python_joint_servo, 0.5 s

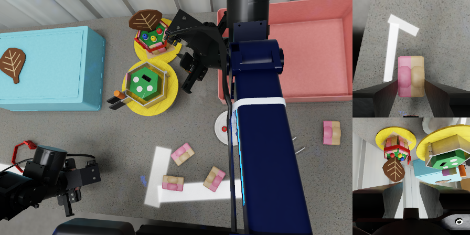R joints 1 130 106 -34 -42 -47, 537 -113 209, 34 71 -61, -88 48 6, 27. L joints -14 103 39 -27 -8 61, 231 219 61, -1 13 -99, 96 27 3, 39. Camera 322 -210 726, 13 21 -97, 3 -98 -21
right.servo_j([0.024, 2.273, 1.853, -0.598, -0.727, -0.823])
right.gripper.move(0.027)
left.servo_j([-0.238, 1.797, 0.677, -0.463, -0.133, 1.062])
left.gripper.move(0.039)

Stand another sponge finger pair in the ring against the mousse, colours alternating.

right.servo_j([0.209, 2.317, 2.046, -1.290, -0.582, -0.231])
right.gripper.move(0.026)
left.servo_j([-0.327, 1.575, 0.536, -0.075, 0.179, 1.817])
left.gripper.move(0.000)
